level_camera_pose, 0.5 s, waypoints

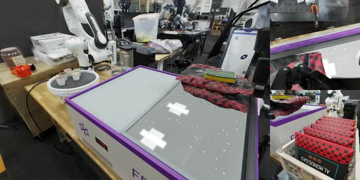R 357 195 316, 9 98 -16, -79 -3 -62, 88. Camera 553, -1 50 87, 100 1 0
R589549329509598484421497438088

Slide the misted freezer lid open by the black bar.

R587552325510599492465496406079
